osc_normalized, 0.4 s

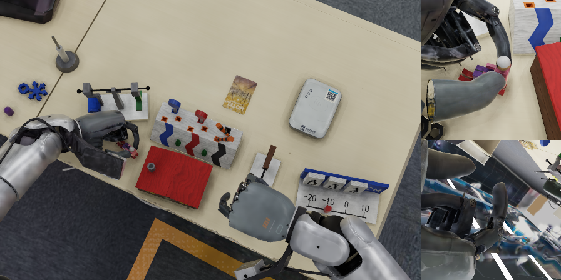R 325 33 241, 59 35 -73, -48 88 4, 24, tips -46 149 34, -12 174 84, -19 121 31, -40 123 35, -59 115 34. L 346 295 38, -15 -62 -77, -97 24 0, 13, tips 45 -121 81, 40 -143 117, 16 -111 61, -1 -116 67, -23 -112 66. Camera 140 -5 1228, 25 13 -96, 47 -88 0

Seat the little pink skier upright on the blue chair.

[0.000, 0.000, 0.000, 0.000, 0.000, 0.000, 0.14, 0.000, 0.000, 0.000, 0.000, 0.000, 0.000, 0.000, 0.000, 0.000, 0.000, 0.000, 0.000, 0.000, 0.000, 0.000, 0.001, 0.000, 0.104, 0.003, 0.002, -0.001, 1.00, 0.000, 0.000, 0.000, 0.000, 0.000, 0.000, 0.000, 0.000, 0.000, 0.000, 0.000, 0.000, 0.000, 0.000, 0.000]
